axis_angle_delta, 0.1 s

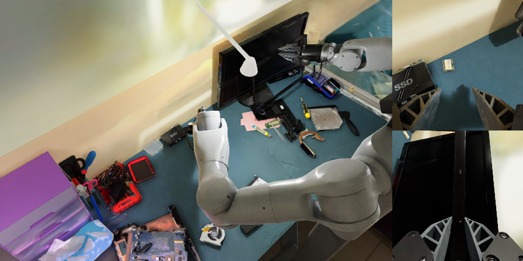R 575 -212 284, 83 51 -22, 24 3 97, 16. L 575 169 52, 56 -21 -80, -39 -92 -3, 45. Camera -87 632 1063, 52 -35 -78, -56 -83 0

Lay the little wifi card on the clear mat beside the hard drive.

right position: 0.0 0.0 0.0; gripper: 0.0
left position: 2.7 -0.3 -0.3; rotation: -0.27 -0.21 0.94 4.7; gripper: 4.5
